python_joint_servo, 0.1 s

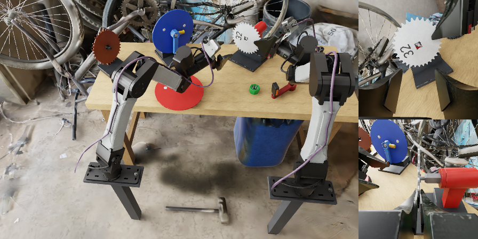R joints 1 117 66 70 -52 17, 511 -183 688, 58 79 20, 81 -58 -3, 3. L joints -34 125 74 67 21 18, 474 -57 677, 54 -80 26, -70 -60 -39, 59. Camera -410 -17 1332, 61 12 -78, 12 -99 -6
right.servo_j([0.013, 2.036, 1.151, 1.217, -0.904, 0.295])
right.gripper.move(0.003)
left.servo_j([-0.599, 2.183, 1.293, 1.172, 0.366, 0.321])
left.gripper.move(0.059)

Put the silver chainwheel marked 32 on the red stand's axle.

right.servo_j([0.013, 2.037, 1.145, 1.223, -0.857, 0.248])
right.gripper.move(0.000)
left.gripper.move(0.060)
